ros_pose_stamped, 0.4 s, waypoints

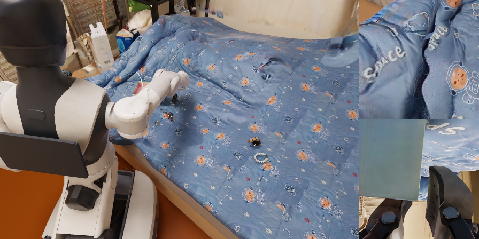R 542 -188 49, 7 72 -69, -100 3 -7, 11. L 451 242 189, 95 -13 -27, -13 -99 0, 126. Camera -482 -467 1012, 66 7 -75, 11 -99 0
right_pose: {position: {x: 0.5417, y: -0.1878, z: 0.0487}, orientation: {x: -0.650, y: 0.650, z: 0.250, w: 0.305}}
right_gripper: {position: 0.0111}
left_pose: {position: {x: 0.4509, y: 0.2415, z: 0.1890}, orientation: {x: 0.795, y: -0.052, z: 0.603, w: 0.041}}
left_gripper: {position: 0.1262}

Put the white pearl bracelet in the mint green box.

right_pose: {position: {x: 0.5405, y: -0.1971, z: 0.0919}, orientation: {x: -0.656, y: 0.657, z: 0.234, w: 0.287}}
right_gripper: {position: 0.0845}
